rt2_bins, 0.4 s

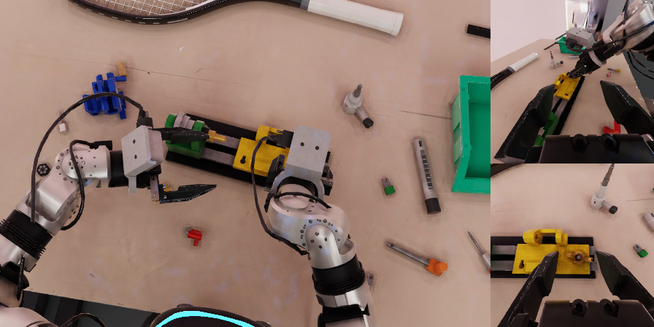R 347 -50 53, 66 -4 -75, -4 -100 1, 57. L 296 86 137, 35 -92 -20, -93 -36 2, 68. Camera 81 -19 936, 27 6 -96, 22 -98 0

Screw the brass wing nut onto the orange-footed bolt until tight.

0 128 126 127 128 126 184 74 128 128 128 128 128 128 42
